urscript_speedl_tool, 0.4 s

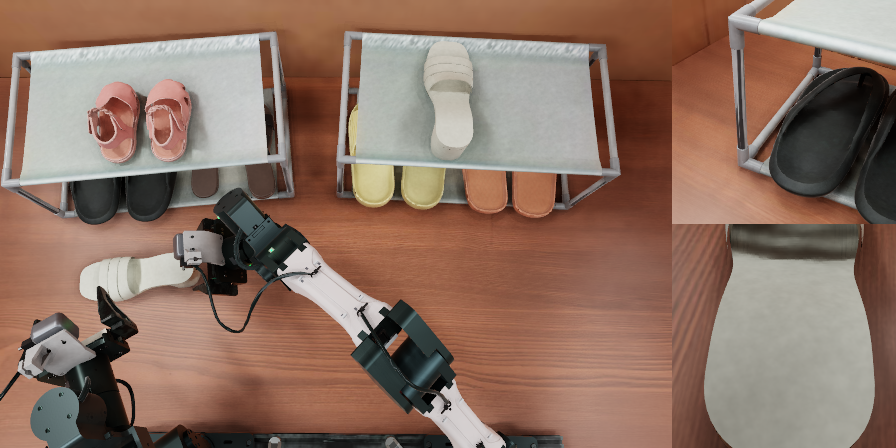R -251 881 178, -80 59 -10, -13 -1 99, 89. L -384 715 76, -49 21 85, 87 -1 50, 93. Camera 969, 0 96 28, 100 0 0

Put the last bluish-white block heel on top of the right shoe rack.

speedl(in_tool([-0.013, -0.001, 0.085, -0.03, 0.01, 0.02]), a=5) # right
rq_move(10) # right
speedl(in_tool([0.000, 0.000, 0.000, 0.00, 0.00, 0.00]), a=5) # left
rq_move(0) # left
